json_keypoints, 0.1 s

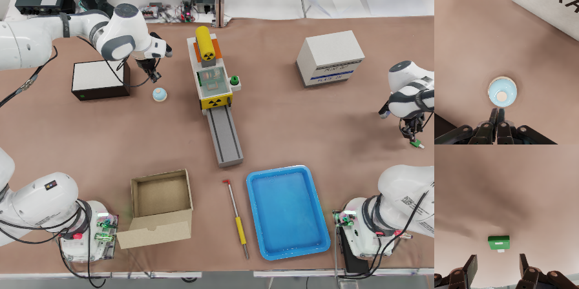R 327 -811 48, -48 -54 -69, 75 -66 1, 54. L 561 294 129, -1 0 -100, -74 -67 1, 0. Camera -86 18 1053, 35 1 -94, -1 -100 -1
{"right": {"points": [383.7, -745.7, 130.7, 298.8, -786.2, 47.4, 354.4, -835.6, 48.0]}, "left": {"points": [561.9, 294.3, 248.9, 553.4, 287.5, 129.0, 568.4, 301.2, 128.9]}}

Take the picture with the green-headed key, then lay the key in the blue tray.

{"right": {"points": [370.9, -758.2, 111.3, 286.9, -796.2, 25.9, 342.1, -845.9, 26.1]}, "left": {"points": [562.0, 294.7, 248.7, 553.5, 287.9, 128.7, 568.4, 301.6, 128.6]}}
